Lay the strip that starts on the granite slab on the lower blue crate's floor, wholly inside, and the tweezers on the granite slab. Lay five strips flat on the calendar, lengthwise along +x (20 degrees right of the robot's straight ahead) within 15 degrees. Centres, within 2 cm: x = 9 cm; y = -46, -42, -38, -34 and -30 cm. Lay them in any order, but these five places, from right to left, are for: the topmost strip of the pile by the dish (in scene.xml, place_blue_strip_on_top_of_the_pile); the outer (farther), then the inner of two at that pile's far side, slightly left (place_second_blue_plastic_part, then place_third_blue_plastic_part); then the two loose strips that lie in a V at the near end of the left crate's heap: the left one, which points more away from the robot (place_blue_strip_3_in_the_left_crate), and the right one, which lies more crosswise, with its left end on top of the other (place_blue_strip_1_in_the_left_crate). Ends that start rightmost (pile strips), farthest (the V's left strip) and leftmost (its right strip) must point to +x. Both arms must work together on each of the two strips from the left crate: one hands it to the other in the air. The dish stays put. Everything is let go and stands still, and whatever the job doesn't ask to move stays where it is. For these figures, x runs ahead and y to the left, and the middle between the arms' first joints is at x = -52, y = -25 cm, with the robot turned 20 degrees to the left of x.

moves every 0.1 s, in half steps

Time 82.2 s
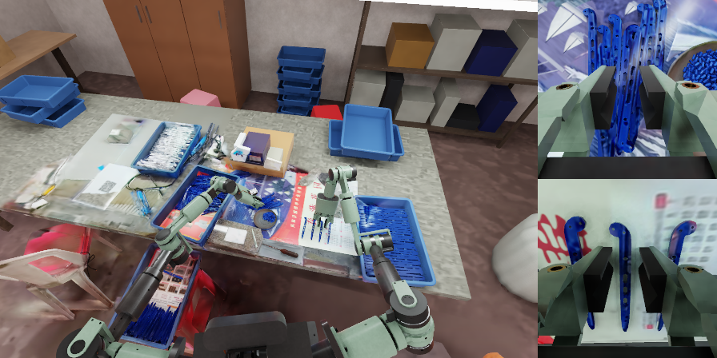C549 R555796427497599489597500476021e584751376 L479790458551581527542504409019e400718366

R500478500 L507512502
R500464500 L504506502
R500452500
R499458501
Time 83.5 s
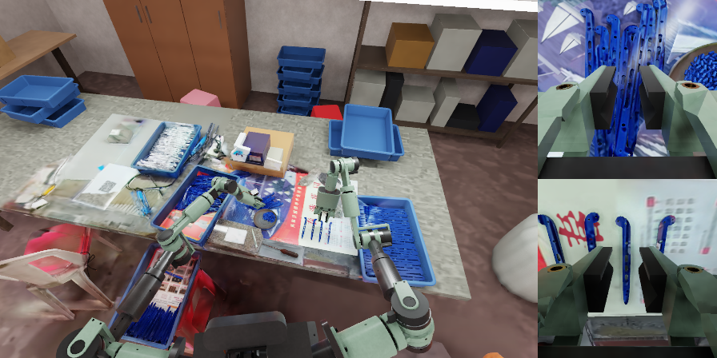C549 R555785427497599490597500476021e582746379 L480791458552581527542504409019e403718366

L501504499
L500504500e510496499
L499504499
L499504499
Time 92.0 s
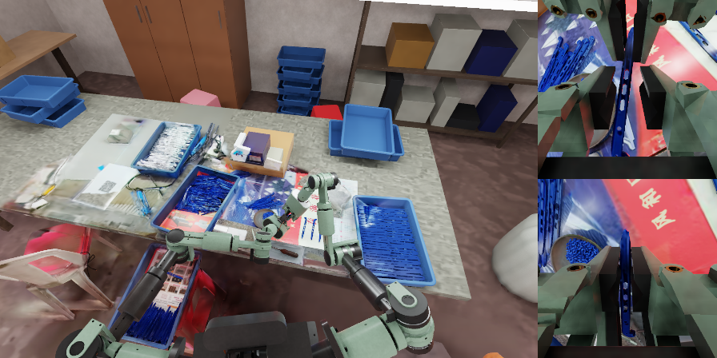C549 R511779428473595516563529428008e554755366 L506776421522574564572532438019e409715364

L471480480495496497500
R513502499 L452482479489492494500
R524504497 L436486477485488492500
R550508496 L423490477482486492500e430496515
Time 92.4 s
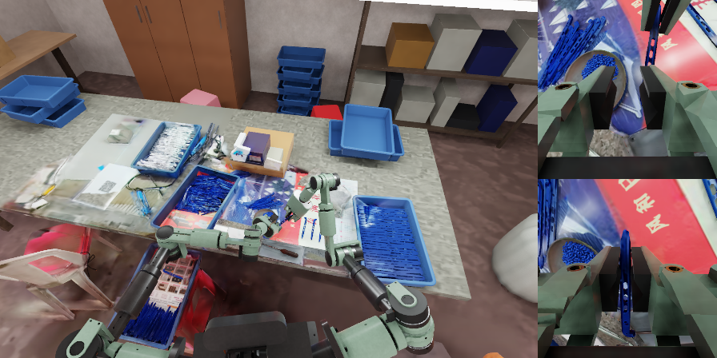C549 R515780427473595516563529428008e557756366 L495772416522578558577523441019e399714367

R574510496 L419494476481486490500e420502513
R592512495 L416494478481486488500
R605514494 L415494477481486488500
R607518493496490496493 L423496480482488492500
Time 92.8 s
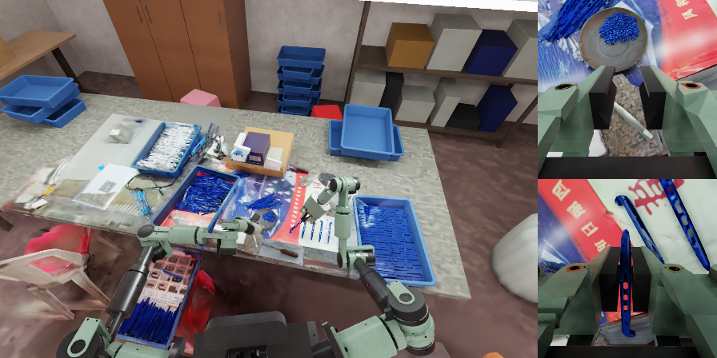C549 R535783426474595515565529429008e569760366 L477770411523584549585508447019e383715368

R602520491495482491493 L434498484485488492500
R598520493492472488493 L455498489489492494500
R595522492488462484493 L472498493492496497500
R592522495488458481493 L486500496
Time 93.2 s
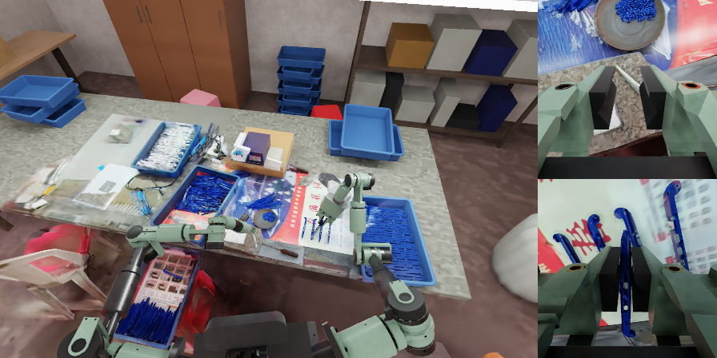C549 R553787425480598504580519443008e583759369 L469770409524587544587500452019e374716368

R590522495488456481493
R581520495490462482493
R571516495491466484493e555478513
R548510497493476490493e541482509
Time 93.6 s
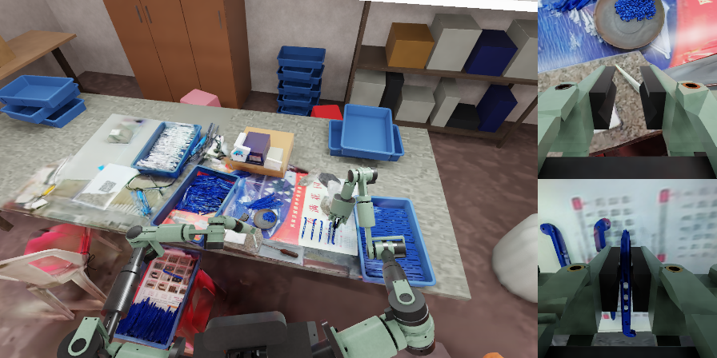C549 R572792423495600492596503472008e596754373 L469770408524587543587500451019e374716368

R531504499495486494493
R516502499497494497493
R503500500
hold
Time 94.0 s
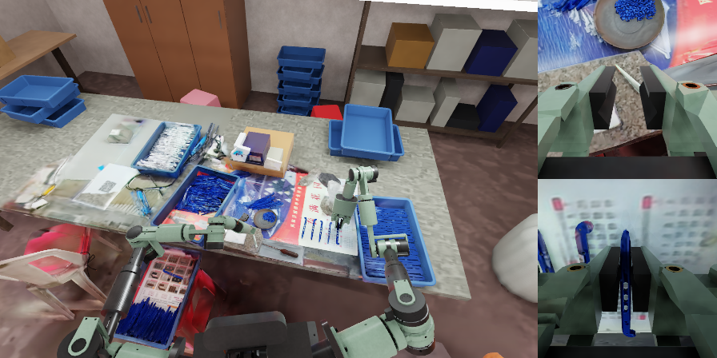C549 R574793423497599490597500477008e598753373 L469770408524587543587500451019e374716368

hold
R500506500
R500510500
R499514499
R499518499
R500514500
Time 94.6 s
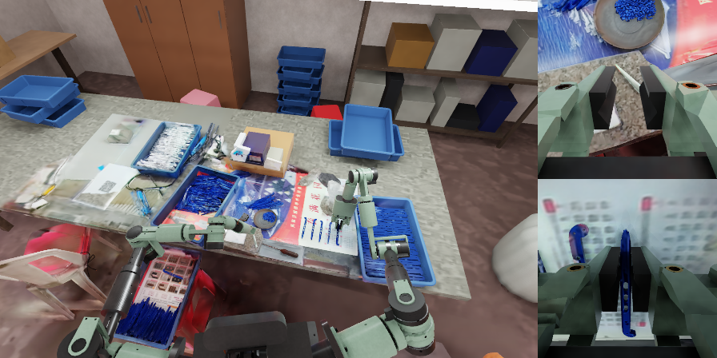C549 R575795423497599490597500476008e599754372 L469770408524587543587500451019e374716368

R500510500
R500504500500500500515
R500502500500500500515
R500500500500500500513
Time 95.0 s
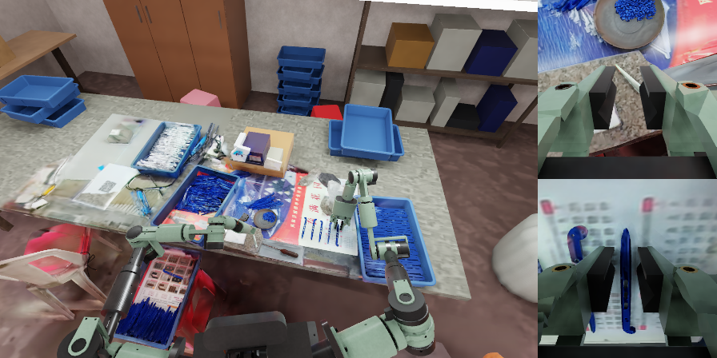C549 R575796423497599490597500476020e599755372 L468770408524587543587500451019e374716368

hold
hold
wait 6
R500490500
R500478500
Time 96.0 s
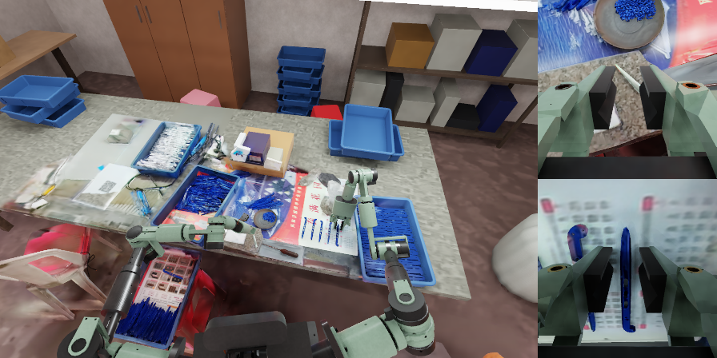C549 R575796423497599490597500476021e599755372 L469770408524587543587500451019e374716368

R499454496500500500512
R498434491500500500512
R495428483500500500516
R493428474501500501509
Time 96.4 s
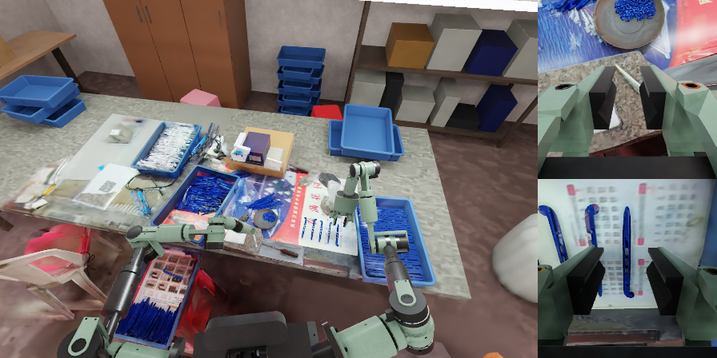C549 R574782420497599489597500477036e598749376 L469770408524587543587500451019e374716368

R493448477501500501506
R494466484
R497484494
Re510494502
